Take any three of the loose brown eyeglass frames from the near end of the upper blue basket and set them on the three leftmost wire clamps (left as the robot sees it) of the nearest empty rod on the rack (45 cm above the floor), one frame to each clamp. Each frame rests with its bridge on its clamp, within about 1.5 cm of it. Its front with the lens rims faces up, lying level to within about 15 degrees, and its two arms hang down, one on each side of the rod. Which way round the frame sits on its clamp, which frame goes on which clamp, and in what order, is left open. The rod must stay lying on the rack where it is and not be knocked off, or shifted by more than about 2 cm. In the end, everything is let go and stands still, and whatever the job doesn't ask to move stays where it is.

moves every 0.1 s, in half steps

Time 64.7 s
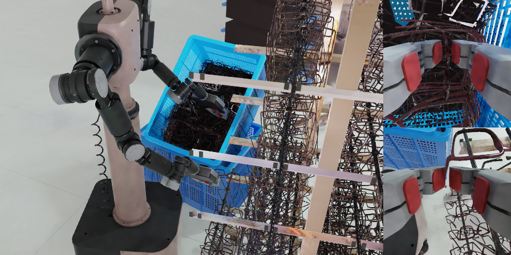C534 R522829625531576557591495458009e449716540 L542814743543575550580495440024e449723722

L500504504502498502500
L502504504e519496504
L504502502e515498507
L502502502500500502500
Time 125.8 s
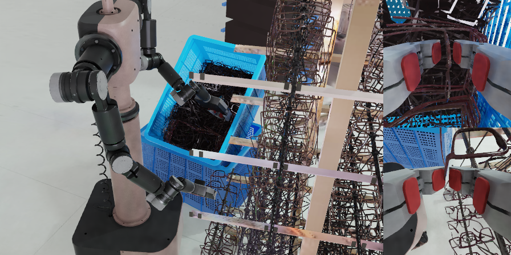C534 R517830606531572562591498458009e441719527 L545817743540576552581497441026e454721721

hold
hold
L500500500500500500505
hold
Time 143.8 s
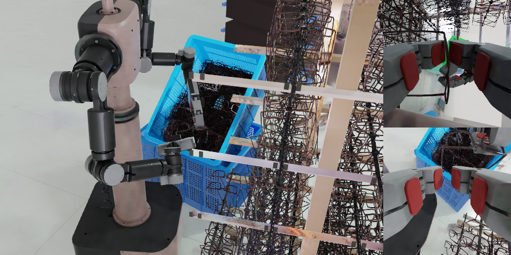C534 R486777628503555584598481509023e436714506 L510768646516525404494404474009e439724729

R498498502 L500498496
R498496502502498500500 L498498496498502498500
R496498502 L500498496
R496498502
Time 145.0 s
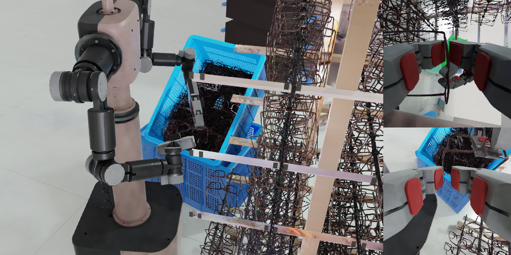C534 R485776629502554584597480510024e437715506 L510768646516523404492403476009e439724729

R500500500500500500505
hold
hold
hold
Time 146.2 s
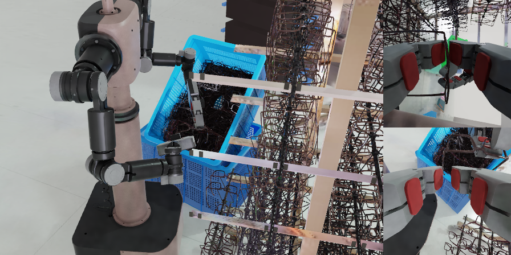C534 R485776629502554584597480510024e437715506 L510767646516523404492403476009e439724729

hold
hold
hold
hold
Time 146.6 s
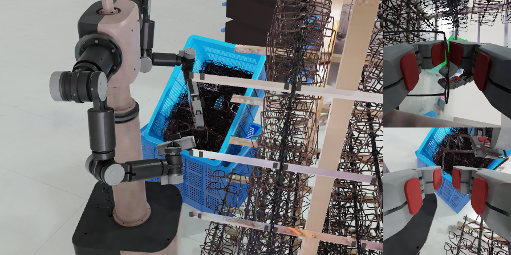C534 R485776629502554584597480510024e437715506 L510767646516523404492403476009e439724729

hold
hold
R500500500500500500505
hold
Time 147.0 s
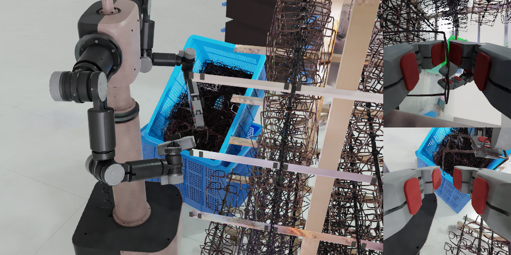C534 R485776629502554584597480510028e437715506 L510767646516523404492403476009e439724729

hold
hold
hold
hold
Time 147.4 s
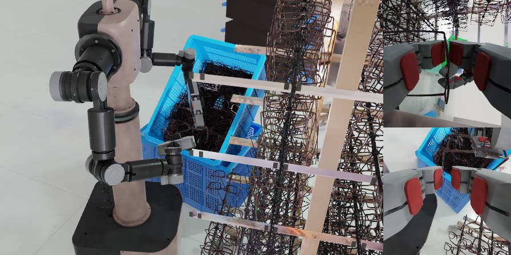C534 R485776629502554584597480510025e437715506 L510767646516523404492403476009e439724729

hold
hold
hold
hold
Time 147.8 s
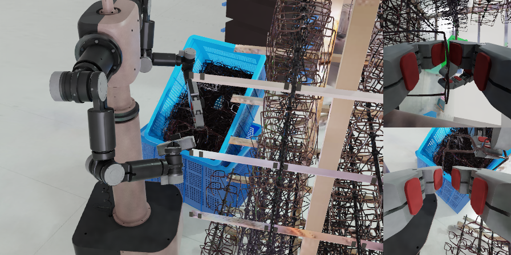C534 R485776629502554584597480510022e437715506 L510767646516523404492403476009e439724729

hold
R500500500500500500505
hold
hold
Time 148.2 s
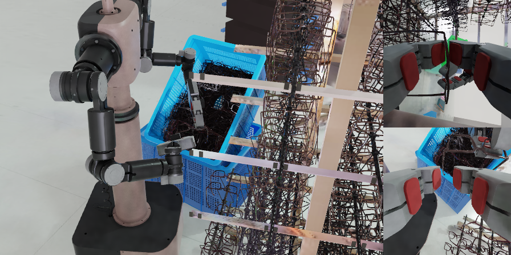C534 R485776629502554584597480510027e437715506 L510767646516523404492403476009e439724729

hold
hold
hold
R502500500500500500505
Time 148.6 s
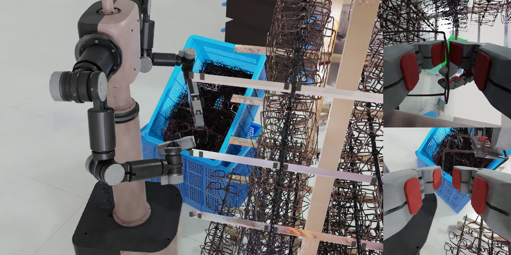C534 R485776629502554584597480510027e437715506 L510767646516523404492403476009e439724729

hold
hold
hold
hold
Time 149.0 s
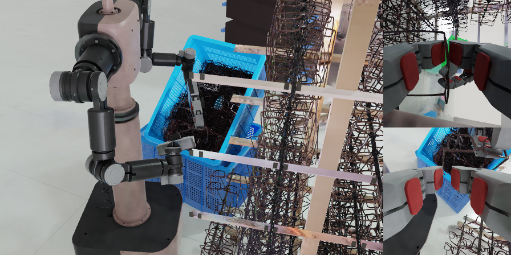C534 R485776629502554584598480510023e437715506 L510767646516523404492403476009e439724729

hold
hold
hold
hold
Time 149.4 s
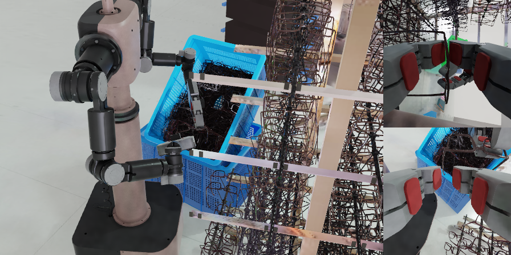C534 R485776629502554584598480510024e437715506 L510767646516523404492403476009e439724729

hold
hold
R500502500500500500505
hold
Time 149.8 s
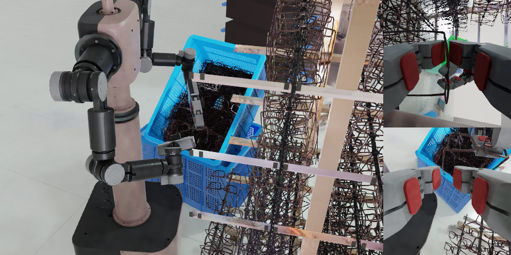C534 R485776629502554584598481510028e437715506 L510767646516523404492403476009e439724729

hold
hold
hold
hold
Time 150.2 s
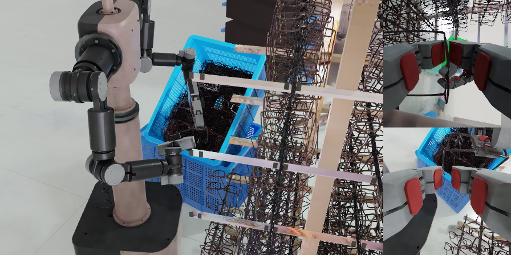C534 R485776629502554584598481510025e437715506 L510767646516523404492403476009e439724729

hold
hold
hold
R495504511498500502528
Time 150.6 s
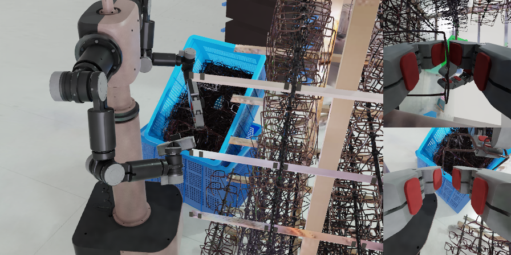C534 R485776630502554584598481510035e437715507 L510767646516523404492403476009e439724729

R492508521496500502529
R492510525498500502509
R492510523498500504500
R492508521
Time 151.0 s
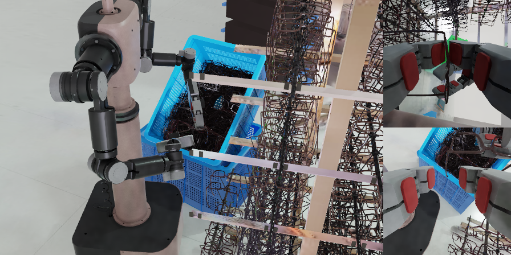C534 R483778634500556583598484511053e439715509 L510767646516523404492403476009e439724729

R495506515498500502505
R495506515
R498506516
R495508515498500502500
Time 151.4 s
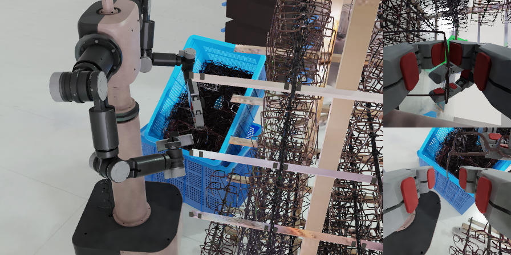C534 R482780637500556583598485511051e440716512 L510767646516523404492403476009e439724729

R495508515
R497504512
R497504510
R497506510
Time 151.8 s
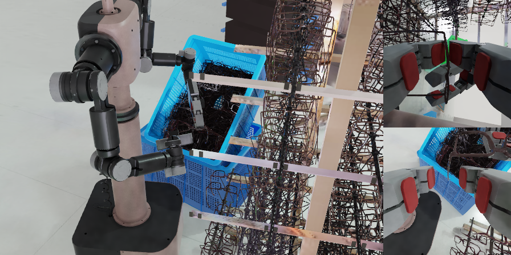C534 R482781640499557582598485511053e441717514 L510767646516523404492403476009e439724729

R497504510498500502505
R499502506
R502502504
R500504504
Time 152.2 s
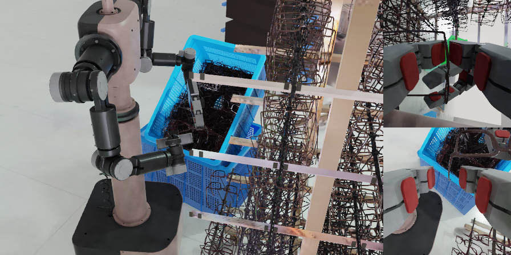C534 R481782642499558582599487511051e442717515 L510767646516523404492403476009e439724729

R499504506500500500505
R499504506
R501504506
R500504504
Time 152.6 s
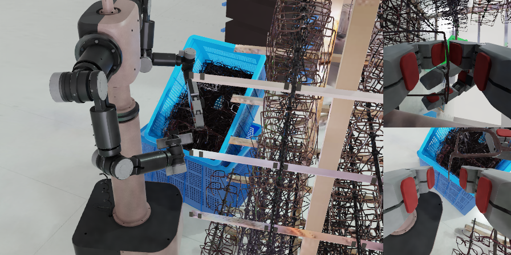C534 R481783643499558582599487511054e442717516 L510767646516523404492403476009e439724729

R498502504500500500505
R498502504
R500502504
R500504504
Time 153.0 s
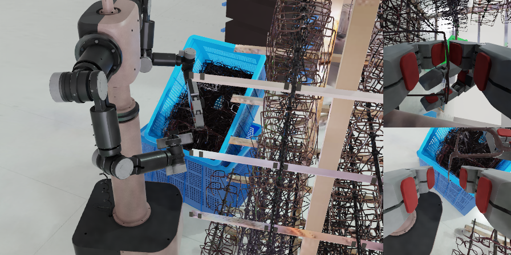C534 R481783644499558582599487511054e442717517 L510767646516523404492403476009e439724729

R500504504500500500505
R498502504
R498502504
R500502504
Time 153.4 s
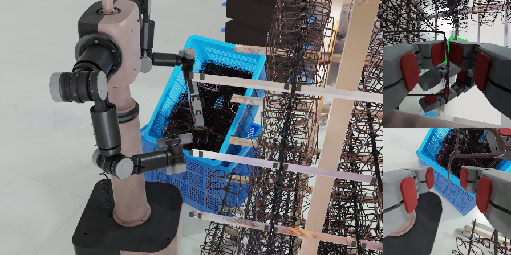C534 R481784645499558582599487511055e442717518 L510767646516523404492403476009e439724729

R500502504
R500502504
hold
R500500500500498500505
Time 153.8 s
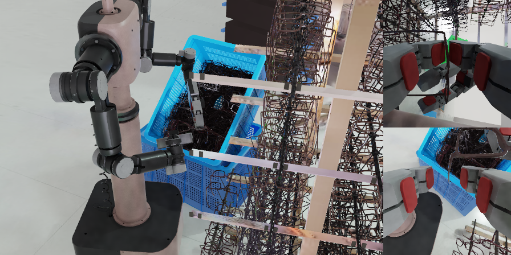C534 R481784645499558582599487511055e442718518 L510767646516523404492403476009e439724729

hold
hold
hold
R500500500500500500505
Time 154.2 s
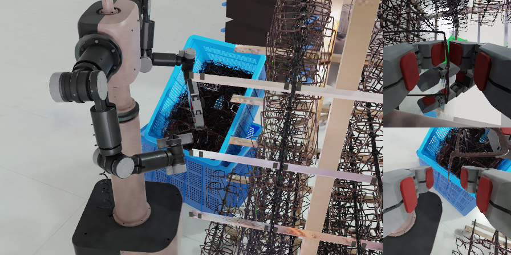C534 R481784645499558582599487511055e442718518 L510767646516523404492403476009e439724729

hold
hold
hold
hold
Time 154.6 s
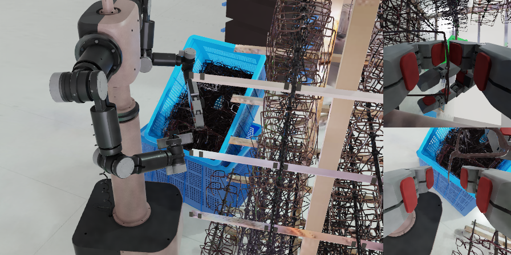C534 R481784645499558582599487511055e442718518 L510767646516523404492403476009e439724729

hold
hold
hold
R500500500500500500505
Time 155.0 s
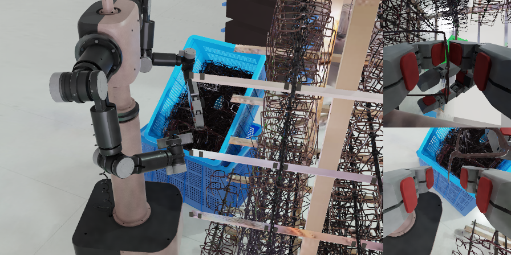C534 R481784645499558582599487511055e442718518 L510767646516523404492403476009e439724729

hold
hold
R500500500500500500460
R500500500500500500461
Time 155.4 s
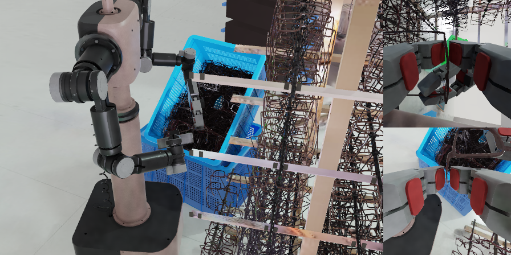C534 R482784645499558582599487511011e442718518 L510767645516523404493403476009e439724729

hold
R500502500500500500508
hold
hold
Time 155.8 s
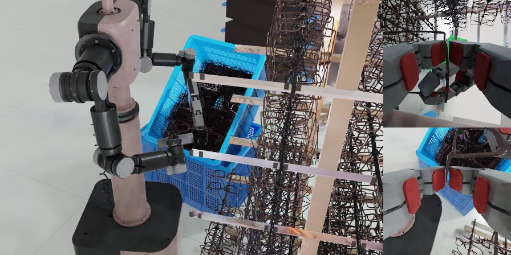C534 R482784645499558582599487511010e442718518 L510767645516522404492403476009e439724729

R500498500500500500505
hold
R500500500500500500506
hold
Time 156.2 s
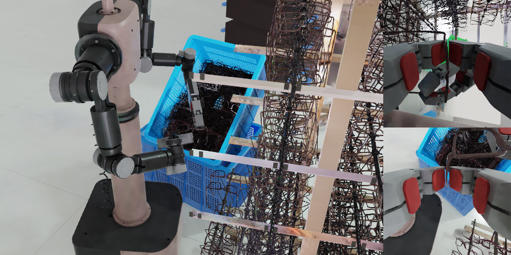C534 R482784645499558582599487511009e442718518 L510767645516522404492403476009e439724729

hold
hold
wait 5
L500500500498500500540
L500500500498500500540
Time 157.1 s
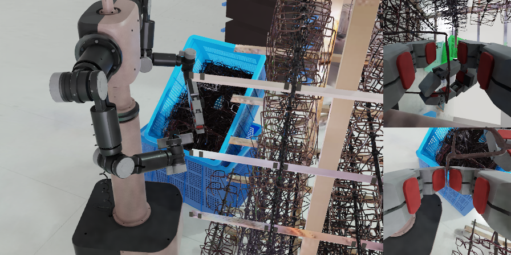C534 R482784645499558582599487511009e442718518 L510768645516522404492403476043e440724729

L500500500500500500540
L498500500500500500540
L498500498500500500540
L500500500500500500524
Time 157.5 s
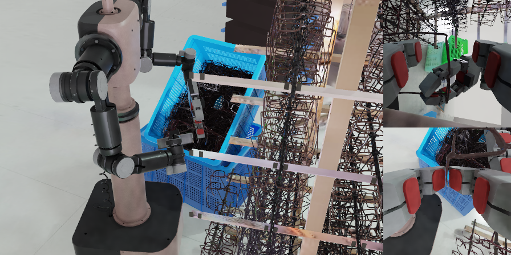C534 R482784645499558582599487511009e442718518 L510767646516522404492403476103e440724729

L500500500500500500507
hold
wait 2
L497498512
L496494522
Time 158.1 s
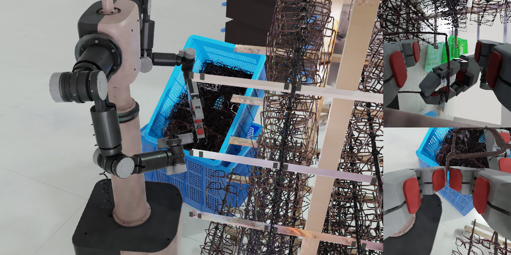C534 R482784645499558582599487511009e442717518 L510767647516522404492403476106e439724730

L497494526
L498496518
R503502488500502500500 L497498512
R508502477498504500500 L497498512
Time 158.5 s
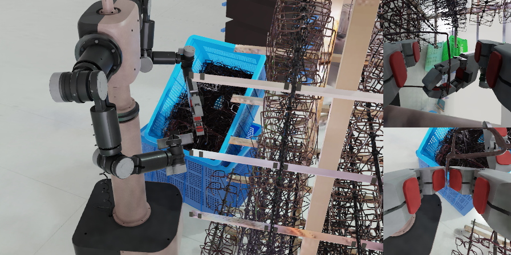C534 R482784644499558582599487510009e442717517 L509766651516522404492403476106e439724732

R510502475498506500500 L499498512
R509500473498506500500 L499498512
R507502473496506502500 L497498512
R509502473496506500500 L497498512
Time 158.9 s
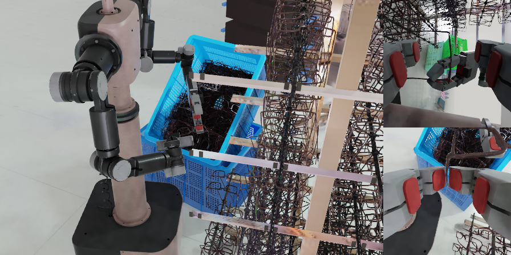C534 R483784639502559580599488507009e440717514 L509766653516522404492403476106e439724734

R509502473 L499498510
R506502479498504502500 L499498508
R508500479498506502500 L499498510
R508500475498504500500 L497498512
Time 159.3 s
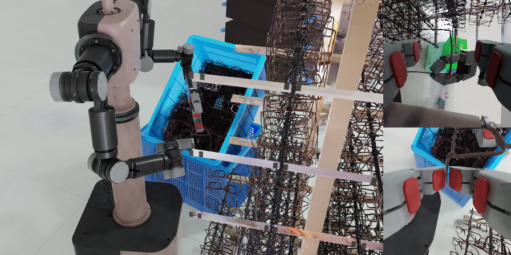C534 R486785633505561579599488503009e439716510 L508765656516522404492403476106e439724735

R509502473498504500500 L497498512
R509502473498506500500 L499498510
R509502473496506500500 L499498510
R508502475496506502500 L497498512
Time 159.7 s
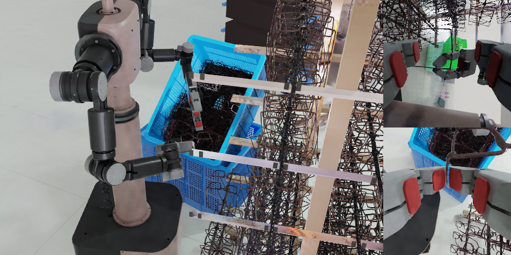C534 R487785627507563578599489499009e437714506 L508765658516522404492403476106e438724736

R510502475 L497498512
R508502477498504500500 L499498510
R508502477498506500500 L499498510
R508500475498506500500 L499498510
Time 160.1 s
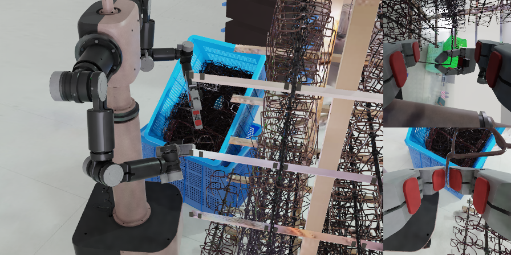C534 R489785622510564576599490496009e436713503 L507764660516522404492403476106e438723738

R507502473498506500500 L499498512
R509502473498504502500 L497498512
R509502473496504502500 L497498512
R508502475496506500500 L499498512
